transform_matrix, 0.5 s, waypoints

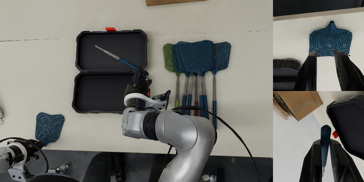R 366 -79 155, 91 0 -40, -35 49 -79, 12. L 165 258 70, 30 -7 -95, 13 99 -3, 23. Camera 145 -201 864, 22 17 -96, 2 -98 -17
right matrix: -0.198 -0.354 0.914 0.366 -0.870 0.494 0.003 -0.079 -0.452 -0.795 -0.405 0.155; gripper: 0.012
left matrix: -0.944 0.132 0.303 0.165 0.116 0.991 -0.070 0.258 -0.309 -0.031 -0.950 0.070; gripper: 0.023

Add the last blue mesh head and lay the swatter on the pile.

right matrix: -0.197 -0.353 0.915 0.366 -0.870 0.493 0.004 -0.079 -0.452 -0.795 -0.404 0.155; gripper: 0.000
left matrix: -0.952 0.119 0.282 0.155 0.111 0.993 -0.045 0.266 -0.285 -0.012 -0.958 0.058; gripper: 0.024
